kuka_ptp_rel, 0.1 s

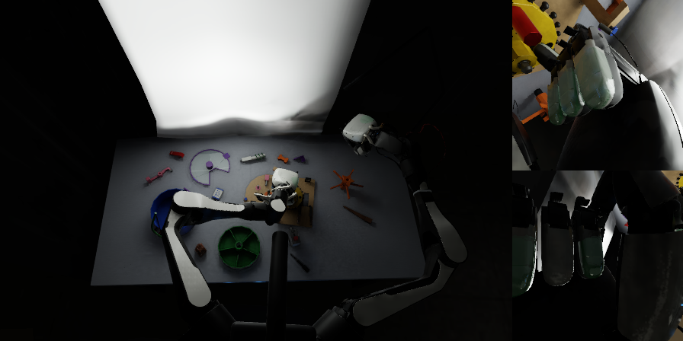R joints 7 -55 88 33 -41 -121, 539 -273 209, -25 34 -91, -82 -57 1, 0, tips 44 82 60, 46 61 67, 19 76 -1, 32 72 -13, 47 73 -29. L joints 25 -96 63 87 60 -38, 415 -62 44, -4 -41 -91, 100 -9 0, 24, tips 15 -95 66, 20 -48 72, 9 -76 -4, 27 -74 -14, 44 -77 -30. Camera -31 42 1209, 42 2 -91, 5 -100 0

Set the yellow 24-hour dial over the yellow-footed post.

L: PTP_REL {A1 -0.12, A2 0.39, A3 -0.46, A4 0.30, A5 -0.15, A6 -0.25}
L: GRIP(7.5)
